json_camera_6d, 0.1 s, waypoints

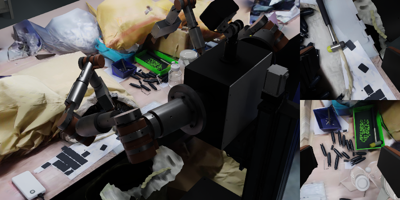R 51 -329 2285, -31 45 84, 79 -37 48, 72. L -171 42 1960, 37 68 63, 25 58 -78, 72. Base. Head 0 57. Camera 1385, 0 -80 -60
{"right": {"position": [0.051, -0.329, 2.285], "rotation": [-0.525, -0.816, 0.244, 0.794, -0.366, 0.485], "gripper": 0.072}, "left": {"position": [-0.171, 0.042, 1.960], "rotation": [0.896, -0.442, -0.041, 0.250, 0.580, -0.775], "gripper": 0.072}, "base": [0.000, 0.000, 0.000], "head": [0.000, 0.998]}

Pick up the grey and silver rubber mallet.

{"right": {"position": [0.052, -0.329, 2.291], "rotation": [-0.522, -0.818, 0.240, 0.795, -0.365, 0.484], "gripper": 0.032}, "left": {"position": [-0.173, 0.041, 1.968], "rotation": [0.889, -0.459, -0.006, 0.292, 0.574, -0.765], "gripper": 0.031}, "base": [0.000, 0.000, 0.001], "head": [0.000, 0.998]}
